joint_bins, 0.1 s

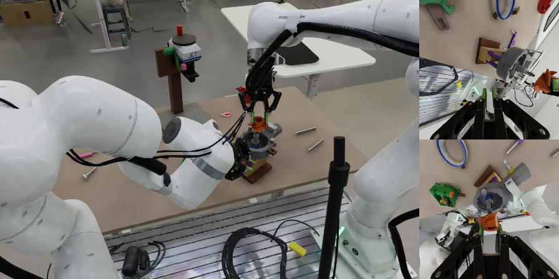R joints 14 -12 13 -120 22 86 42, 296 -135 236, -48 14 -87, -28 -96 0, 40. L joints -75 -16 -3 -150 -92 179 -26, 201 -73 144, 16 -70 -69, 59 -50 64, 18. Camera -397 231 834, 72 -21 -66, -28 -96 0

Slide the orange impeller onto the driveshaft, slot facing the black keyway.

128 128 128 128 127 128 127 1 128 128 128 128 128 128 128 52
